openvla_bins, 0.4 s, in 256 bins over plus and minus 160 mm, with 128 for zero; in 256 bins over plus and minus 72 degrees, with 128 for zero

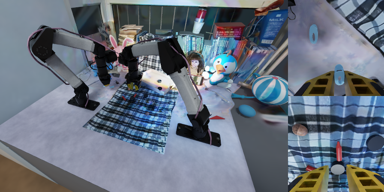R -62 -51 804, 0 77 63, 95 20 -24, 24. L -254 -78 837, 1 78 63, 47 55 -69, 12. Camera 532, -1 -77 -63

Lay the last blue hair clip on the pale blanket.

128 129 128 128 128 128 63 129 128 127 128 129 128 0
